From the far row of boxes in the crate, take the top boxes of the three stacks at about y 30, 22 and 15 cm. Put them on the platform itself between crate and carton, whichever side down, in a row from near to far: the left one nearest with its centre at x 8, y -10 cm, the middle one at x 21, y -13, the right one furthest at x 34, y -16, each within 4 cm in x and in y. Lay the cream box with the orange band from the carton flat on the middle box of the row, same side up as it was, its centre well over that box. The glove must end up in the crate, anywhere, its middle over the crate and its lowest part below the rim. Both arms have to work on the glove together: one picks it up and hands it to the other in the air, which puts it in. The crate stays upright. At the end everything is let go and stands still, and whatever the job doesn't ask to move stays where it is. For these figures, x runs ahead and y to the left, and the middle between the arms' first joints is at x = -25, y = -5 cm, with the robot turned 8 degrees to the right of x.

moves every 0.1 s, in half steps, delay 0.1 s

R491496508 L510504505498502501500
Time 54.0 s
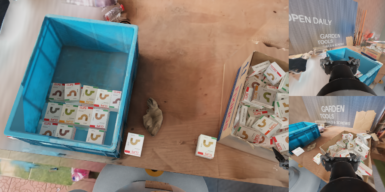C570 R624736297475559577595502530102e608694154 L374699321555526579582499443102e384715197

R482494516 L519506510498502504500
R476490521499500498500e515466505 L526510512498504504500e495468486
R476490521e517454507 L529510512497506503500e493456480
R478498511 L522516510495504504500
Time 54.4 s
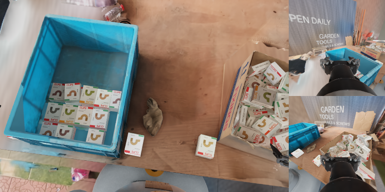C570 R621734300476559577596502529102e609692155 L377699323556527578581500442102e384713196

R479496513 L522508510497504505500
R478492517497500500500e516474510 L523508511497504505500e493466492
R475490520e519468513 L526510512497506505500e492458491
R475496517 L525514510494506505500
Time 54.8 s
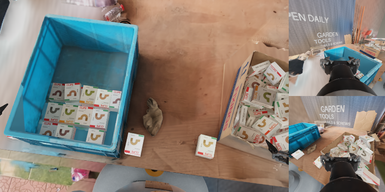C570 R617733303476560577596502529102e612687156 L382701325557531576579502439102e383707194

R478496517497500500500 L523510511495504504500
R476494518 L525508510497506505500
R475490520499500498500e518480514 L525508510495506507500e491466502
R473490518e518474514 L527508513495508507500e490460504
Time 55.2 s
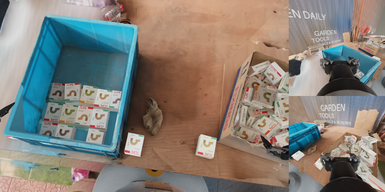C570 R613732307476561576596503528102e615685159 L386703327559535573577503436102e381703195

R473496515496500498500 L526510512497508508500
R475496514 L525510510495506507500
R472494517 L525508510495506507500
R473494518499500498500 L526506512497508508500
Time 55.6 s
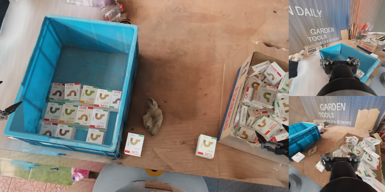C570 R609731310477562575596503527102e618682162 L391705329561540569574504433102e379698197

R473494518e521482521 L525508513497508508500e489470512
R470492518497498500500e521478521 L525508510495508507500e489466512
R475498514 L524510509494508508500
R473496515497500497500 L523508511497508508500
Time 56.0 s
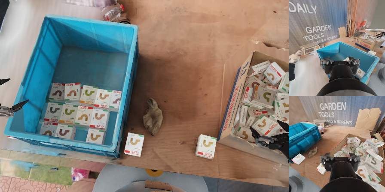C570 R604730313478564574596503527102e622681166 L396707332562546564570506428102e377693200

R473498515 L526506512497508508500
R469496516497500500500 L526508512494508508500
R472496517 L526508512494508508500
R472494517e520488525 L525506510495508507500e492474521
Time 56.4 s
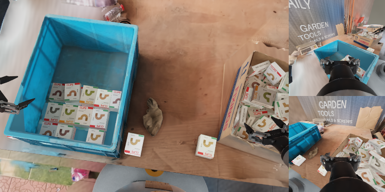C570 R599730317479565573597503525102e626681170 L401708334562551559565507425102e375691204

R472496514499500498500e520484525 L525506510497510508500e492472521
R472500511496500498500 L523510511495510510500
R471500512 L526508512495510510500
R472502514496500498500 L525508510495508510500
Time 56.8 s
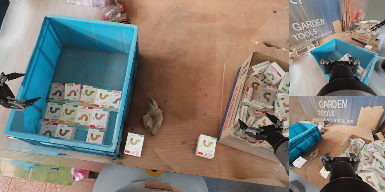C570 R594729320480566572597503525102e630679176 L406710337563557553560509420102e373687209

R471502512 L525506510494508508500
R470502511496498498500 L525506510494510508500
R472502511 L525506513495510510500
R472504511496500498500 L523506511495510510500
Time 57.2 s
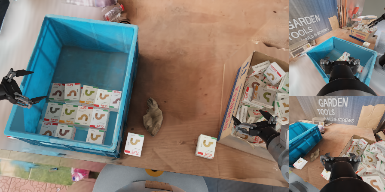C570 R589729322480568571597503524102e635677183 L410712339562563547554509416102e371686216

R471504512 L525506510495510510500
R470502511496500498500 L523506511494508508500
R470504511 L523506511494510508500
R470504511497500497500 L522506513495510510500
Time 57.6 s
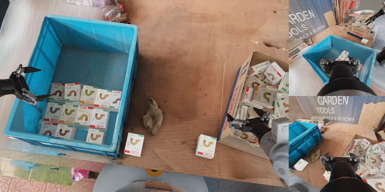C570 R584730325482570569597503522102e639676191 L415713341560569539547509412102e370685224

R470506511 L522506513495510510500
R467504511497498500500 L523506511495510510500
R470504511496500501500 L523506511495508510500
R471504509 L523506511494510508500
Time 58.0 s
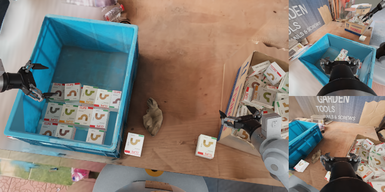C570 R578731327483572568598503521102e642678200 L420715343557575532540509409102e369685232

R471506509497500500500 L523506511494510508500
R470508508496500498500 L522506513495510510500
R468506512496500498500 L523504511495510510500
R470506511 L523504511494510508500
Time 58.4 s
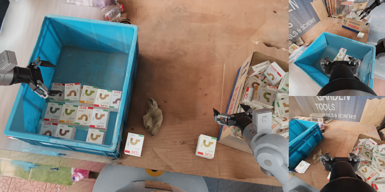C570 R573732329484574566598503520102e645681210 L424717345554581525533507406102e369684242

R471506509497500500500 L522504513495510510500
R471510507 L519504513495508510500
R468508509497500500500 L522506510494510508500
R471512507 L519506510492510509500
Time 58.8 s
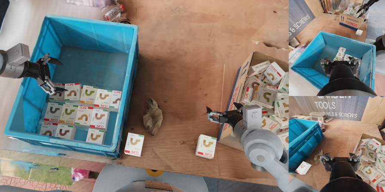C570 R567734331485576564598503519102e646684223 L430719348550585517524505403102e371681251

R473510508497500500500e501488550 L516506510494508511500
R474512507494502500500e498480549 L516506510494508511500
R477506510 L516506510495510510500
R474506510499500498500 L516506510495510510500
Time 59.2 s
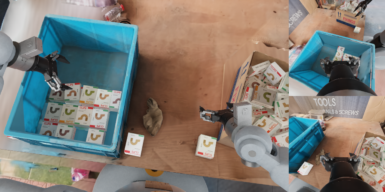C570 R562736332486577562598504518102e646684232 L433720350545589511518503402102e373674258

R473512505496502498500 L516508510494508511500
R474512507 L516508510494508511500
R473514505497500500500e491480545 L510504505497506505500
R476516503494502500500e491476545
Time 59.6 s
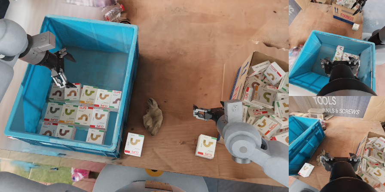C570 R557739333487578561599503517102e645683242 L437721352539592505512500401102e376667264

R477514504 Le503478495
R476512505497500497500 Le505472493
R476514503496500498500 L496500501
R473516502494502500500
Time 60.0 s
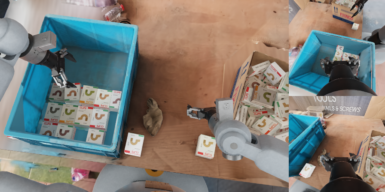C570 R552741334488580559599503516102e643680251 L437721352539592504511500401102e376663264

R477518501
R474520501e483484541 Le506468492
R476520500496502498500e482480543 Le508464491
R477516501 L494502500
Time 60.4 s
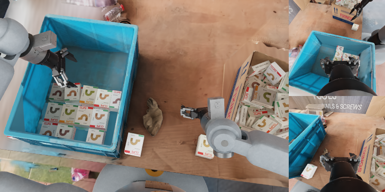C570 R547745334489582557599503514102e640679259 L438721352539592504511500401102e377661264

R477514504496500498500 L499500498
R477518499 L500500500
R477520499496502498500 Le509466492
R476522497494502500500e476482540 Le512460492
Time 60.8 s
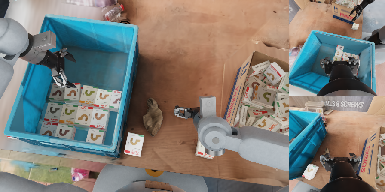C570 R542748335490583555599503513102e636677267 L437721352539592504511500401102e377659263

R476520500494502500500e475476538 L494500500
R480516502
R480518499496502498500
R479520497 Le510466494
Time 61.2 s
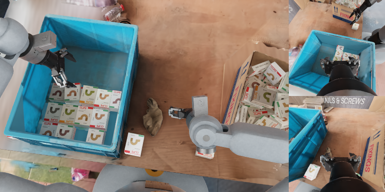C570 R537751334491585553599503512102e631674275 L437721352539592504512500401102e378655263

R477522499496500498500e472482535 Le513460494
R479522497496500498500e471476534 L494500500
R482518497496502498500
R480518496
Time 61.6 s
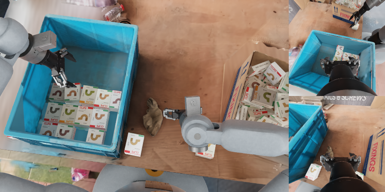C570 R533756334492586550599503511102e626672281 L437721352539592504511500401102e380651262

R478520496496502498500 Le513466494
R479524494495502497500e467484532 Le516462494
R480522496e467478529 L494500500
R482518497496500498500
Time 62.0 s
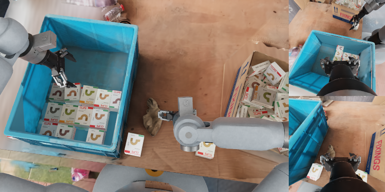C570 R529760332494588548600502509102e620672287 L437721352539592504511500401102e381648262

R482520495
R479520494497502500500 Le513470497
R479524492494502500500e467494526 Le516468497
R481522493494502500500e467490526 L496500501
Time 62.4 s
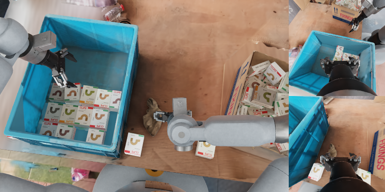C570 R525764331494589545600502508102e615671292 L437721352539592504511500401102e382646261

R482518497497502497500
R481520493496502498500
R481524490
R482524492496502498500 Le514474498
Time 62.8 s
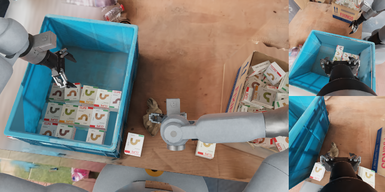C570 R521767330495590543600502507102e609671297 L437721352539592504511500401102e383644261

R484524490495502497500 Le516472497
R483522493494502500500 L494500500
R484522490494502500500
R484520490e473500515
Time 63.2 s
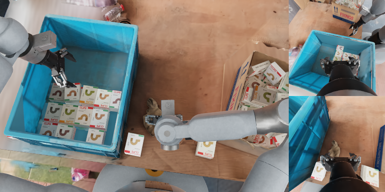C570 R517772328497592540600501505102e604673300 L437721352539592504511500401102e385641261

R485518492497502500500e475498514
R489514496 Le514476498
R489514496497502500500 Le516474500
R491514492 L497502500
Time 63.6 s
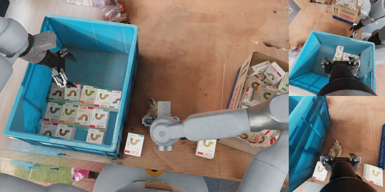C570 R515775327498592539600501504102e600673303 L437721352539592504511500401102e386640261

R492512494496500498500
R492512494
R492510497
R493508495 Le513480499
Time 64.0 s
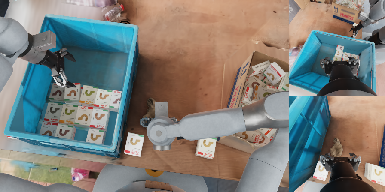C570 R513777326498593537600501504102e598675304 L437721352539592504512500401102e386638261

R496508495499502498500 Le514478498
R495510497
R495510497
R496508495497500500500
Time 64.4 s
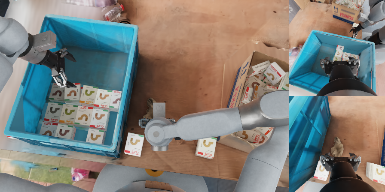C570 R512779325499593536600500503102e596676305 L437721352539592504512500401102e388636261

R496508495
R493508498
R492508497497502500500 Le513482499
R492508497 Le513480499
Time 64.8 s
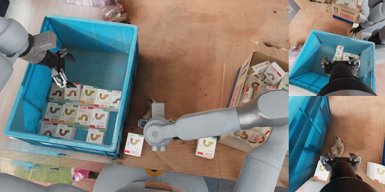C570 R511780325499594535600500503102e595677306 L437721352539592504511500401102e388636261

R493508498 L496500498
R495506497
R499504498
hold
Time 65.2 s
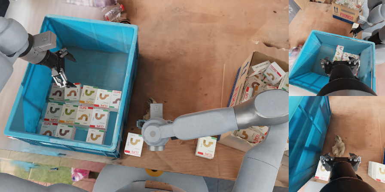C570 R510781324499594534600500502102e593678306 L437721352539592504511500401102e389634261

hold
hold
hold
hold
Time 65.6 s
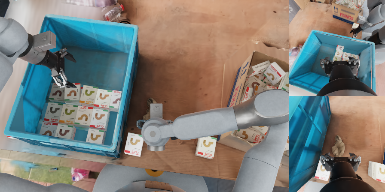C570 R510781324499594534600500502102e593678307 L437721352539592504512500401102e390634261

hold
R500512503500506500500
R500524506500510500500
R497530505499512498500
R498524504499510498500
R498524504
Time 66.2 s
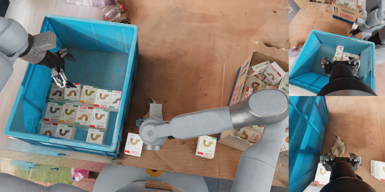C570 R509786325502594534600500495102e591681307 L437721352539592504512500401102e390634261

R501526507498504501500
R499530508
R499524508500504500500
R500524506e488504505
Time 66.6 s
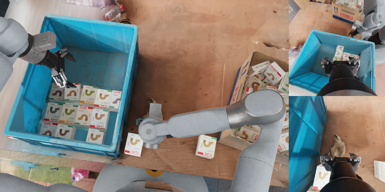C570 R510791327503594534600500492102e590684308 L437721352539592504512500401102e390634261

R498526507
R501520507
R501518507
R498520507
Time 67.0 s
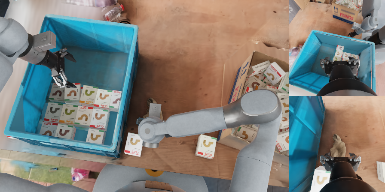C570 R510795328503594534600500491102e588686308 L437721352539592504512500401102e390634261

R500514503
R499506498500500500460
R497500500500500500460
R497500500500500500460
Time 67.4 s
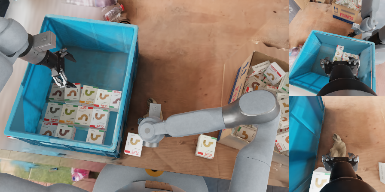C570 R510797329503594534600500491082e588687309 L437721352539592504512500401102e390634261

R500500500500500500460
R499500498500500500460
R499500498500500500460
R500500500498500501463
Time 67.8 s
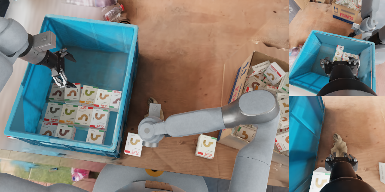C570 R510797329503594534600500491038e588687309 L437721352539592504512500401102e390634261

R500500500500500500463
R500500500500500500463
R500488497
R499476496
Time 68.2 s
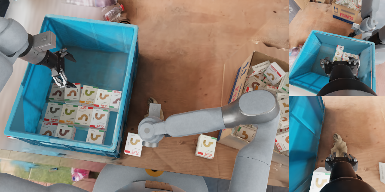C570 R510797329503594534600500491038e588686309 L437721352539592504512500401102e390634261

R499468498
R499466498
R499466498
R499466498
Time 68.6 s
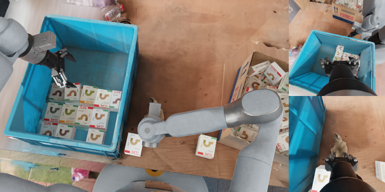C570 R510792328504594533600499491038e588684308 L437721352539592504512500401102e390634261

R499470498
R500482500
R500494503
hold
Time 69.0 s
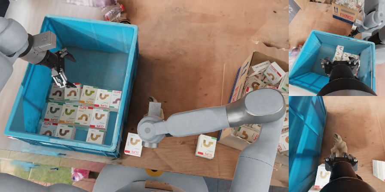C570 R509788327503594534600500491038e589681308 L437721352539592504512500401102e390634261

hold
R505488506500494500490 L513500502
R509478511500488500490 L524498503499502498500
R509472516501486502490 L530498501
R508474515501486502490 L528498502500504500500
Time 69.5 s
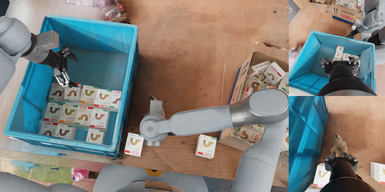C570 R511785328502594533600499497038e592679307 L440721352539592504511499401102e391633262

R509476513501486502490 L528498502
R509474513501486502490 L530498501502504499500
R509472513501486502490e532490482 L530498501
R508470515501484502490e532494482 L531496502499504498500e516488512
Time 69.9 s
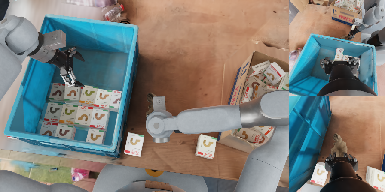C570 R512781330498594533600500508038e597675304 L445720352540592504509500400102e393632264

R509472513501486502490 L531496502e519486515
R509474513501488502490 L525498504500504500500
R509474513500486500490 L527498503
R508472515500484500490 L530498501500504497500
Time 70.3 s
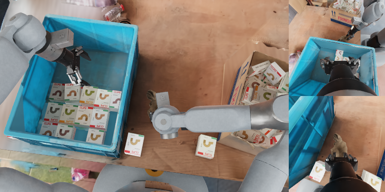C570 R514776332494594533598500519038e603673301 L451720353541591502506500400102e395630266

R509470516501486502490e531496481 L530498501
R510470518501486502490e533502479 L531498502500504500500
R508476512501488502490 L528498502
R508476512501486502490 L528498502500504500500
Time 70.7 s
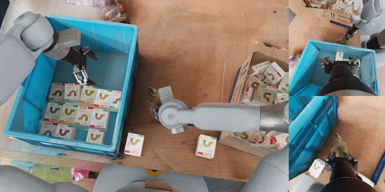C570 R516771335491594532596500530038e608671297 L457719353541591501504500400102e397629268

R509474513501484502490 L528498502
R512470516501486502490 L531498502499504498500
R510470515501486502490 L531498502
R509472516503488500490 L527498503502502499500
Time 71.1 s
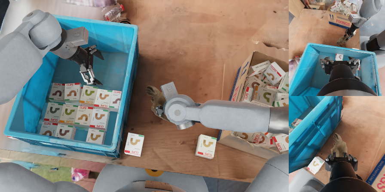C570 R518766336486594530591500541038e613669294 L463719353542591500502499400102e400628271

R509474516500488500490 L527496503502504499500
R509472516500486500490 L530498501
R513470521503486500490e508456479 L531496502
R510472518501486502490e506446479 L530496503500504500500
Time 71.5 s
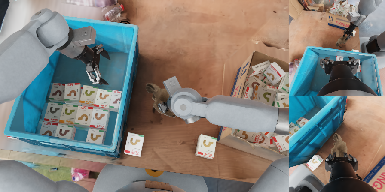C570 R519762338483594529587500550038e616666291 L468718354543591499500499400102e402627273

R517474517502488499490 L528498502
R516474518502488499490 L528498502500504497500
R513474515501486502490e494434478 L530496503
R515472517501486502490e476400473 L531496505500504500500
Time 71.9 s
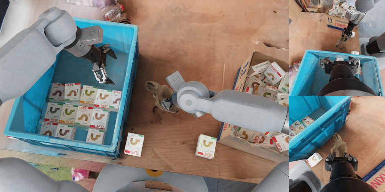C570 R521757340479594526581501559038e616658287 L474718354543590498497499400102e405626276

R523470520502486496490 L531496505
R520472520502488496490 L527496503499502498500
R517474520503488497490 L527498503500502497500e503506513
R517474517503486497490 L528498502502504499500
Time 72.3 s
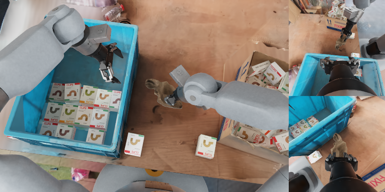C570 R523751343476594524573501569038e611640282 L480717355544590497495499400102e408625279

R517474517502486499490e470438475 L531496502
R517472517502486499490e472446477 L531496502499504498500
R519474518502488499490 L527496503
R515474517502488499490 L527498503
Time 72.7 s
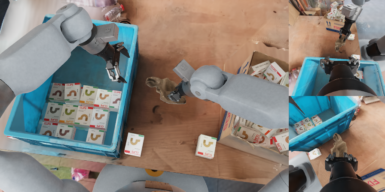C570 R525747345474594522565501576038e607631278 L485717355544590496493499400102e410626281

R513474515500488500490e481470485 L530496503502504499500
R513472518502486499490e477464483 L531496502
R517472520502486499490 L531496505500504500500
R513474515502488499490 L528498505
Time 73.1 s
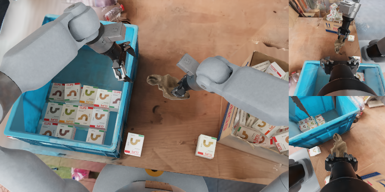C570 R527742347472594519557500582038e604626275 L491716355545589496491500400102e413625283

R513476515501488502490e474468486 L528498502499502498500e508506515
R510474515501486502490e463460485 L528496502500502497500e505508514
R520472520502486496490 L530496503500504497500
R516472518502486499490 L531496505
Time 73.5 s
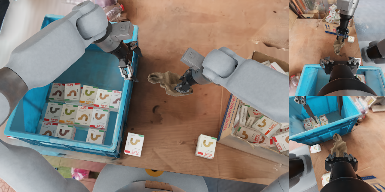C570 R529738349470594516548501588038e600621273 L497716356545589494489499401102e415626286

R512474516501488502490e468474491 L530496503500504500500
R512476514500488500490e457468490 L527496503
R518476514502488496490 L528496502500504497500
R513478515502490499490 L527498503
